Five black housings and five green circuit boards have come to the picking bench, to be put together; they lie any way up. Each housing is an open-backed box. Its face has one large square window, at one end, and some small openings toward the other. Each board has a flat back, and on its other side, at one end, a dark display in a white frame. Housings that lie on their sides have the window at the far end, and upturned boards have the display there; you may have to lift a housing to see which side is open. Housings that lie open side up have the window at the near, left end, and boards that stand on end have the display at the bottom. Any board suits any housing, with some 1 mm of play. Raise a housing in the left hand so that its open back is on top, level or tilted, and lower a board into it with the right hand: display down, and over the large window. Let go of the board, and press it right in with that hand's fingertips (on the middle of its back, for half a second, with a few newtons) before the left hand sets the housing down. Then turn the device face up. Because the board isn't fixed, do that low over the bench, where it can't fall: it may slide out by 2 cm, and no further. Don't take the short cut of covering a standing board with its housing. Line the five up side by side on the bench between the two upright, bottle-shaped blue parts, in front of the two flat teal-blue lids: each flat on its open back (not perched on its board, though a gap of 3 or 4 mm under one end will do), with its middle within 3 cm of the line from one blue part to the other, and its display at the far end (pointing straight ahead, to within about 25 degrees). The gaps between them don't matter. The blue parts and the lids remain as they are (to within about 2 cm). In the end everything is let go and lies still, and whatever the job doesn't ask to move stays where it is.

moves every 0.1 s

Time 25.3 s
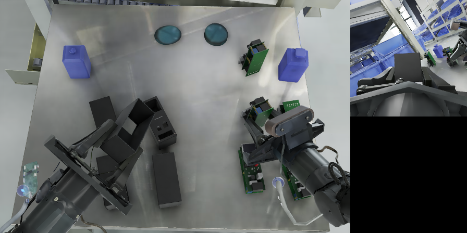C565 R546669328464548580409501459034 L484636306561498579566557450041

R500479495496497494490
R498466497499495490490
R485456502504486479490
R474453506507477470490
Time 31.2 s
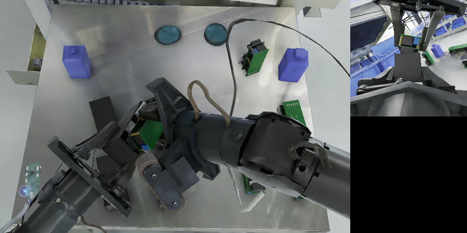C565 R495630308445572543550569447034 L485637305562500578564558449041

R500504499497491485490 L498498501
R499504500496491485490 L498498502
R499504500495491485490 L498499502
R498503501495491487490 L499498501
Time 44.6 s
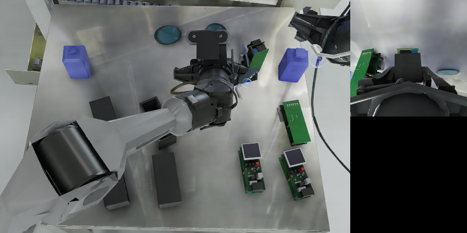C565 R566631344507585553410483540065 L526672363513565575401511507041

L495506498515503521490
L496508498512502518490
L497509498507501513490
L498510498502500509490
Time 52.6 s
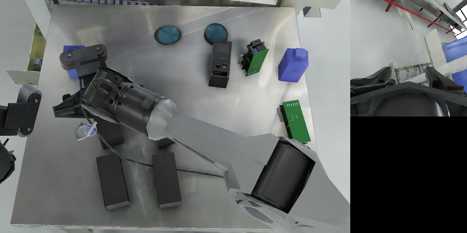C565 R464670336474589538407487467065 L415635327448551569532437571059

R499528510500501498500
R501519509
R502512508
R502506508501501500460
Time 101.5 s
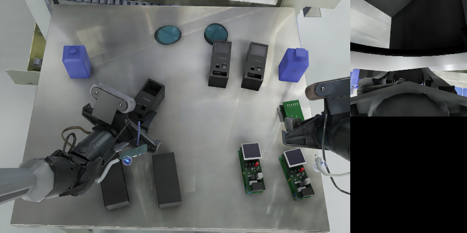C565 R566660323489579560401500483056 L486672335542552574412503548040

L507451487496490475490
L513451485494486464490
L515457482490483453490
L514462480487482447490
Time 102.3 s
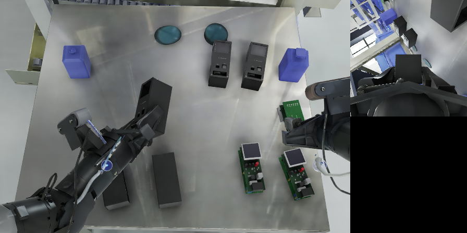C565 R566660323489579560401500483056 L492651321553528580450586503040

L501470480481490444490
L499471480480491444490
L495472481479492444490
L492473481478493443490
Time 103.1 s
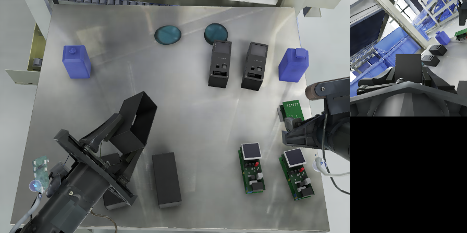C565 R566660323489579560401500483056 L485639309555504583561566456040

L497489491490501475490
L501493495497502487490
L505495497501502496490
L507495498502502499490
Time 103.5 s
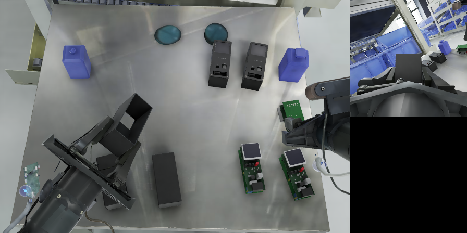C565 R566660323489579560401500483056 L482638308554502584572551453040

L508495497503503500490
L508495497503503500490
L508495498503503500490
L507496498
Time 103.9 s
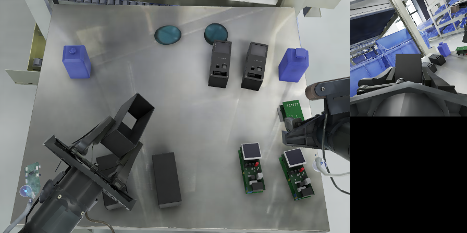C565 R566660323489579560401500483056 L483636308556500583571552452040

L505498499
L502499501
hold
hold
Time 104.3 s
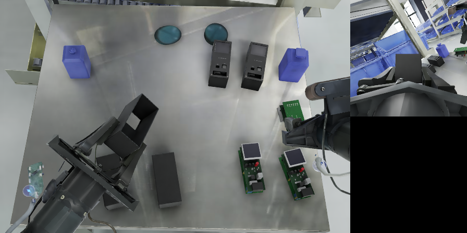C565 R566660323489579560401500483056 L485636307557500582570553452040

hold
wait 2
R499503505501500500500
R499506508502500501500
R498514513
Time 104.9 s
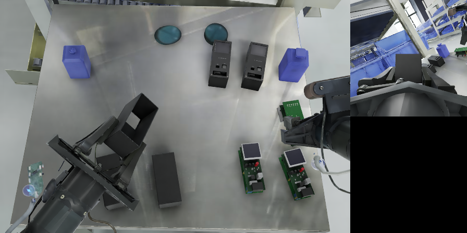C565 R566661325489579560401500483056 L485636308556500583570553452040

R497522516503500501500
R498526515
R499526514501500500500
R500521510
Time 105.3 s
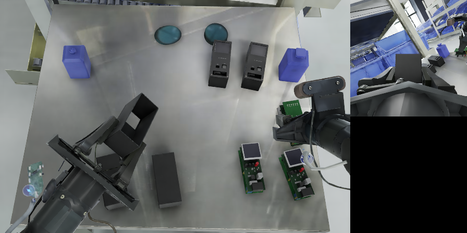C565 R565669329489579560402499483056 L485636308556500583570553452040

R500518507499500499500
R501511504
R502505502
R501500501501500500460
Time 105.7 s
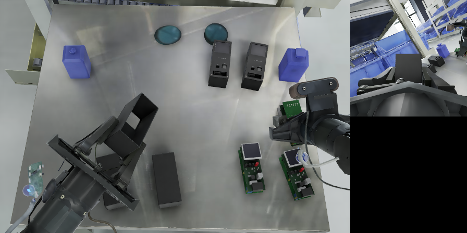C565 R565674330490580559401500483049 L485636308556500583570553452040

R501499500502500500460
R501498500502500500460
R501498500502500500467
R501499500501500500467
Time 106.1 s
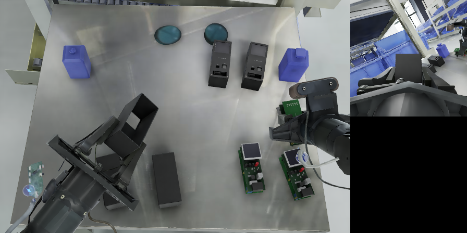C565 R565673330489580559402500483034 L485636308557500582570553452040

R501499500501500500467
hold
hold
R501494496499500500490
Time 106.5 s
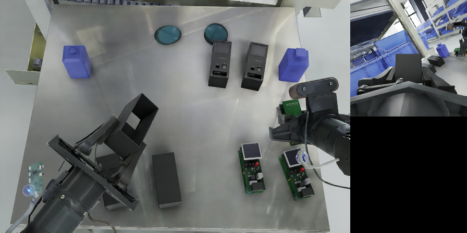C565 R565673330489579560402500482034 L485636308557500582570553452040

R501488493497501500490
R496471493497503503490
R491456495498505507490
R472445502499509517490
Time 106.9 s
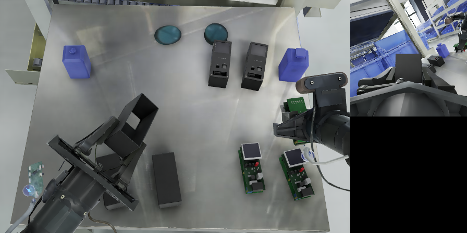C565 R564665329489580558401496486034 L485636308557500582570553452040

R455443505498512526490
R439445503495516534490
R430446500492517539490
R427447493488517540490
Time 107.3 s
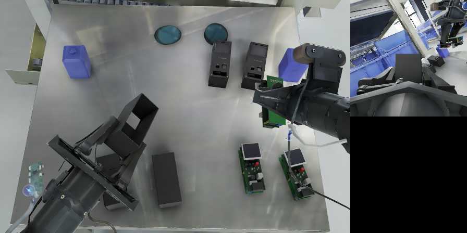C565 R545648330472576559407463504034 L485636308557500582570553452040

R426448488485515540490
R427451480481514538490
R428452475478512537490
R432453469477510534490
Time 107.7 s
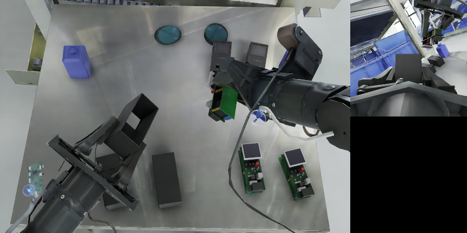C565 R522633325451570552432432527034 L485636308557500582570553452040

R436454466476509532490
R445466468480506525490
R453476473483505520490
R465492481490502511490
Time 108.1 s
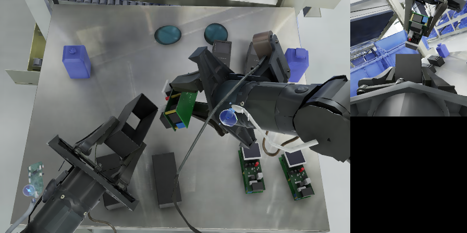C565 R505624316438566542453426547034 L485636308557500582570553452040

R474502488494501506490
R484501495499500503490
R491497499
R495495501
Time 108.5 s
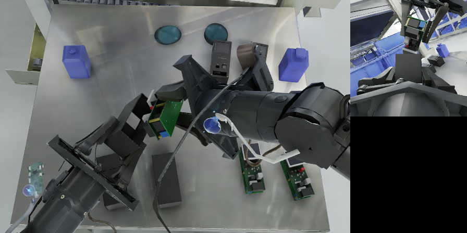C565 R501626314437566540455427551034 L485636308557500582570553452040

R496494501
R496494501
R496494500
R497494501
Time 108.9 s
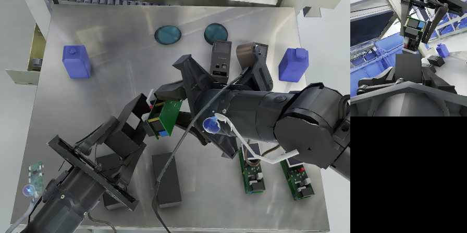C565 R501626314437566541455426550034 L485636308557500582570553452040

R498495500
R498495501
R499497500
R499498500
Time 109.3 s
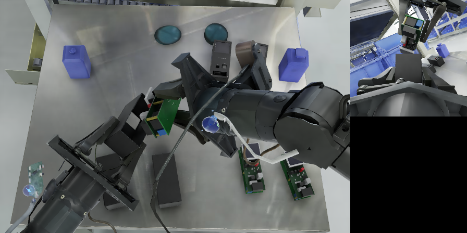C565 R500625314436565541456425550034 L485636308557500582570553452040

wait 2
R498502500499499501490
R496504499498498501490
R495506498498498501490
R495507498497498501490
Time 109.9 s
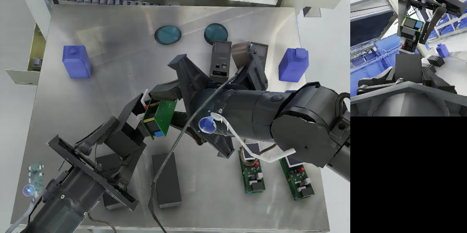C565 R499625314435565539456425550034 L485636308557500582570553452040

R496508499
R496510499
R497510499
R497510499
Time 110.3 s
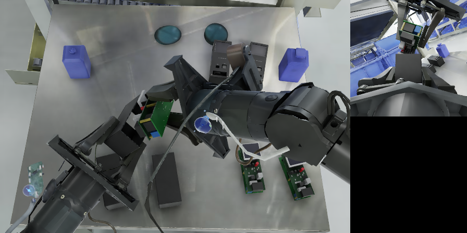C565 R497627314434565539456425550034 L485636308557500582570553452040

R498509498
R500508500
R501508503
R502507503500499499490
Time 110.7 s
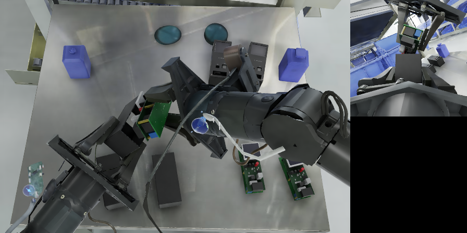C565 R497628314434565538456425550034 L485636308557500582570553452040

R503507504501501497490
R505507506502503496490
R504507505502503497490
R503505503503504496490
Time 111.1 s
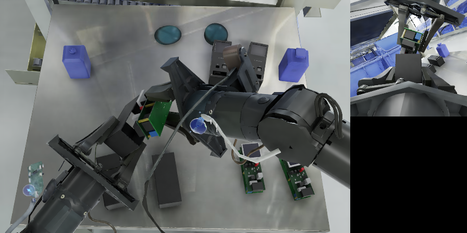C565 R497629315436565541455425549034 L484636308556500583570553452040

R502504502504506495490
R501505499504508494490
R500504498504509494490
R501504499503506496490
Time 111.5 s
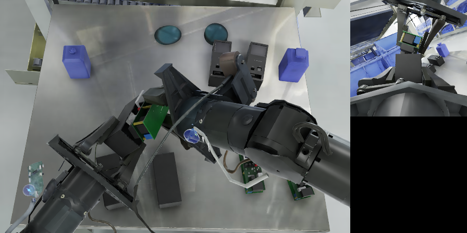C565 R496630314442566548456425549034 L484637308556500583570553452040

R504505498501504496490
R505505496500502497490
R506507494499502496490
R507508494499501495490
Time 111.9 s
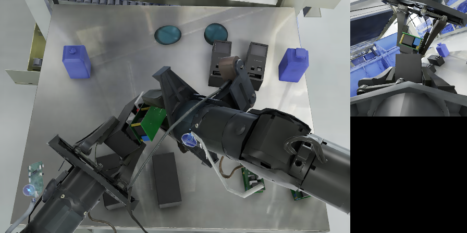C565 R496630314444566550457425551034 L485637308556500583570553452040

R509510493498499493490
R509510493498498493490
R507509494497496490490
R506509494496495487490
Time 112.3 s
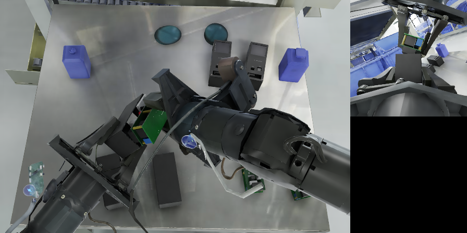C565 R496631313446569548453428551034 L485636307557500582570552451040

R505508496495494484490
R504509496494492482490
R503509497494492482490
R502509498493491483490
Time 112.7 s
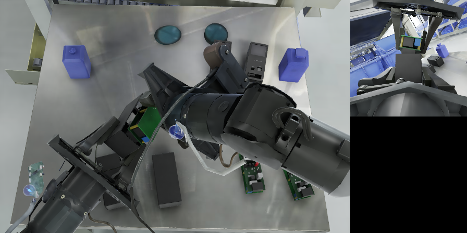C565 R495630314453578541440438550034 L485636307557500582570552452040

R502509498493492485490
R501509498493493487490
R503507498495495489490
R503507498496496492490
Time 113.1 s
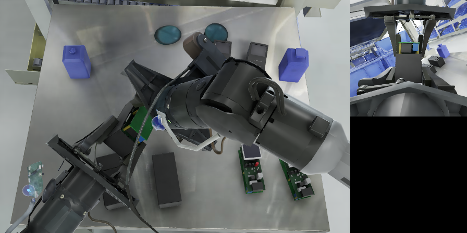C565 R493632314458585534430447548034 L484636308556499583571552452040

R502506499496497494490
R504505499497498495490
R503505499498499496490
R503505498498499498490
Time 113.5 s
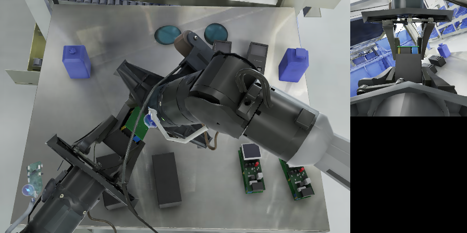C565 R491633315460586531428449548034 L484636308556500583571552453040

R504504498 L501501499
R503504497498499500490 L502501498
R502504496498499502490 L502501498
R502504496497499502490 L502500498
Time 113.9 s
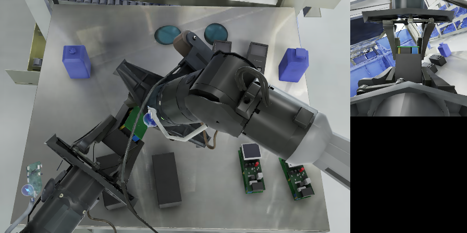C565 R490633315458586530429448547034 L483637308555500584572552453040

R504504496497499502490 L502500498
R505502496497499502490 L503498498
R505501496 L503498498
R505500496 L503497498
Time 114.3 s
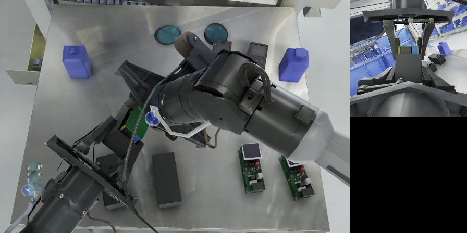C565 R490634315456585529429448548034 L483637308555501584571552453040

R504500496 L503497498
R505500496 L502497498
R504500497 L502497499
R503500498 L501498500
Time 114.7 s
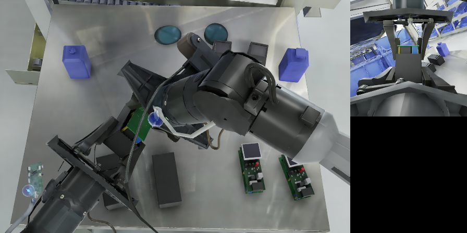C565 R491634314456585528430448548034 L484637308556501583570552452040

R502501499
hold
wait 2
R501501499500500499515
R500501499500500499515
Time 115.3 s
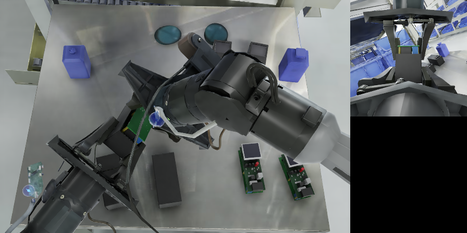C565 R491634314456585528430448548041 L485636308557500582570552452040

R500501499500500499513
L498501501
L496504502
L496504502
L496504502
R504498500 L496504501
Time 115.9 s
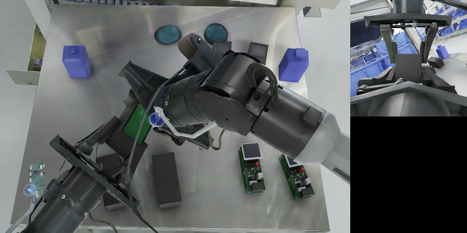C565 R491634314456585528430448548047 L485636307557499582570552452040

R509494501499500499500 L497503501
R513488502 L498503501
R516482504500500500500
R513483503501500501460
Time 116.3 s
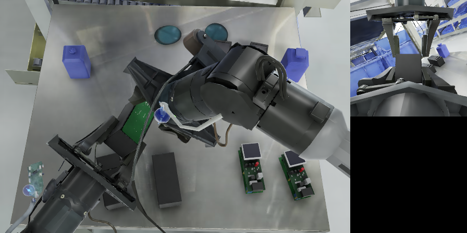C565 R494632314457586527429449549041 L484636308556500583571552452040

R509487502501500501460
R505492500501499500467
R503494500501499500487
R503495500
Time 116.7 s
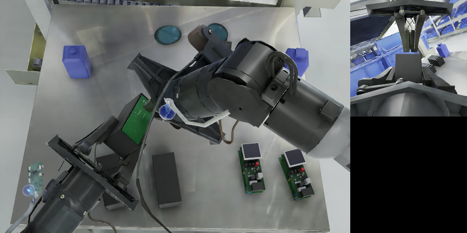C565 R495630315457586527429449549000 L484636308556500583571552452040

R503495500
R502496501
R497494504503503506500
R492493507505505511500
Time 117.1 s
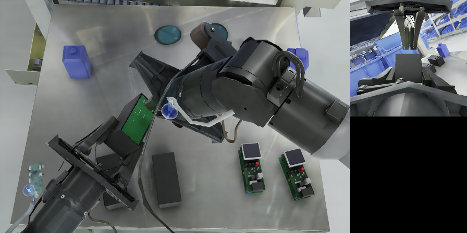C565 R495629315455584529431446548000 L484636308556500583571552452040

R487495506506508516500
R485498505506509518500
R486504501504507514500
R488507499503504509500
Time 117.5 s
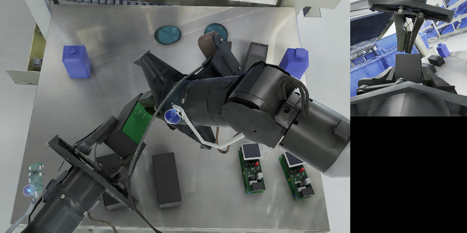C565 R492629316446575537444435551000 L484636308556500583571552452040

R491505498502502505500
R492505498
R492504499
R492505499501500501500
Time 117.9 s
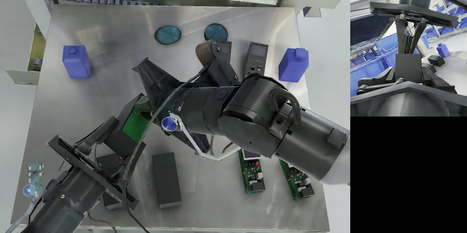C565 R491631315445574538446433551000 L484636308556500583571552452040

R492506498
R492508498
R492508499
R494507501
